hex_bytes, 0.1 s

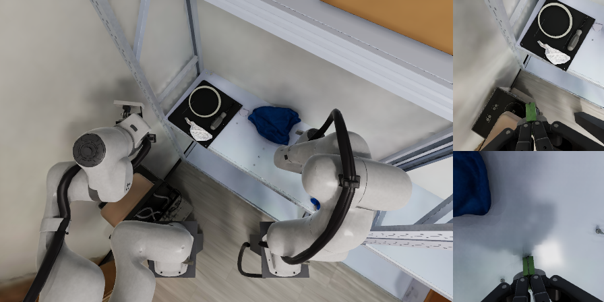R 347 1144 343, 0 100 0, 96 0 -28, 2. L -282 762 320, -1 89 46, 100 1 1, 0. Camera 1161, 1 94 33, 100 -1 0

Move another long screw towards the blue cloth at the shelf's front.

8017FF7AE800800800FFF800800800800800800FFD
